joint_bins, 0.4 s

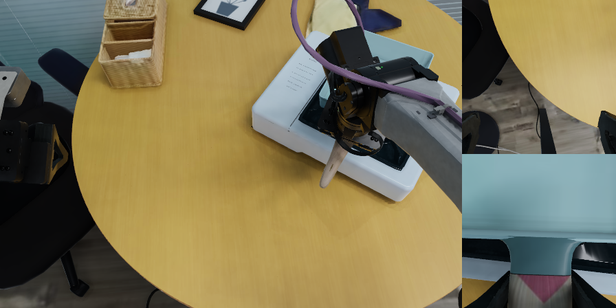R joints 21 114 96 -53 17 40, 445 -151 135, 40 -16 -90, -37 -93 0, 38. L joints 12 75 89 -80 6 10, 271 309 290, 43 -2 -90, 0 -100 2, 90. Camera 56 -1 707, 49 9 -87, 10 -99 -5

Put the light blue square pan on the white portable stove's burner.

128 129 129 128 128 128 0 128 128 128 128 128 128 255
